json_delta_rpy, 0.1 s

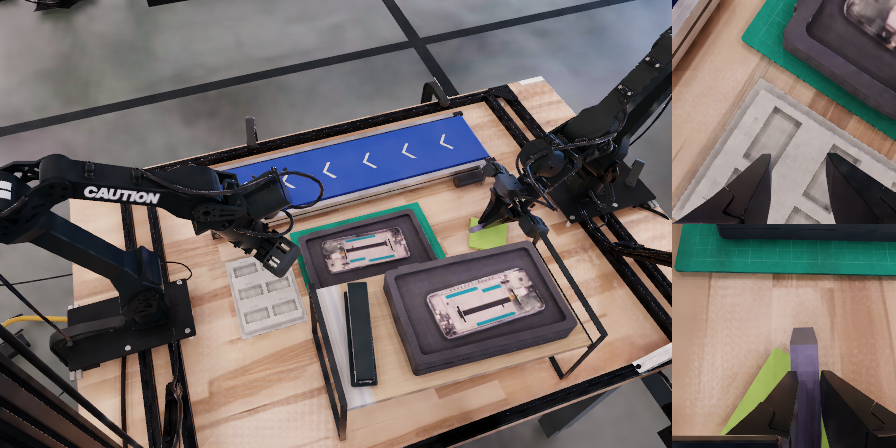R -22 -209 52, 1 65 -76, 100 0 1, 9. L 31 227 95, 21 -34 -92, -85 -52 0, 23. Camera -526 279 894, 57 -19 -80, -32 -95 0

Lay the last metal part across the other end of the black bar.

{"right": {"position": {"x": -0.7, "y": 3.1, "z": -4.8}, "rotation": {"roll": 0.8, "pitch": -0.1, "yaw": 0.3}, "grip": 0.00}, "left": {"grip": 0.30}}
